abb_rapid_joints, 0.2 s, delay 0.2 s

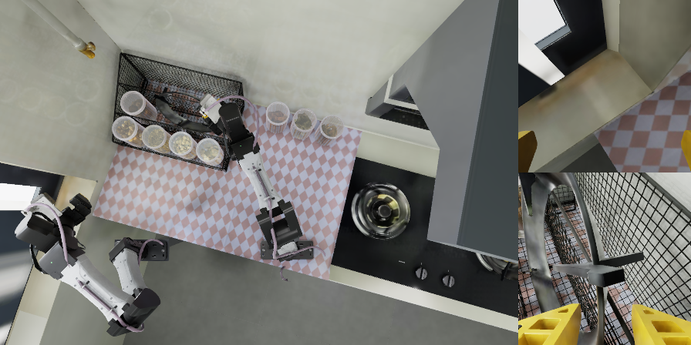R joints 23 108 84 -7 -15 -19, 489 -22 183, 65 58 -49, 71 -69 15, 32. L joints 47 42 51 -55 2 8, 157 441 203, 50 49 -71, 64 -76 -7, 94. Camera 149 -195 1113, 13 2 -99, -1 -100 -2
T_ROB_R: MoveAbsJ [23.3,107.8,83.7,-6.7,-15.4,-19.3], vmax, fine, tool0;
T_ROB_R: g_MoveTo 32.4;
T_ROB_L: MoveAbsJ [47.0,42.2,51.3,-54.8,1.9,7.7], vmax, fine, tool0;
T_ROB_L: g_MoveTo 94.0;

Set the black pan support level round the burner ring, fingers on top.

T_ROB_R: MoveAbsJ [23.8,110.2,85.6,-4.9,-15.0,-18.7], vmax, fine, tool0;
T_ROB_R: g_MoveTo 32.2;
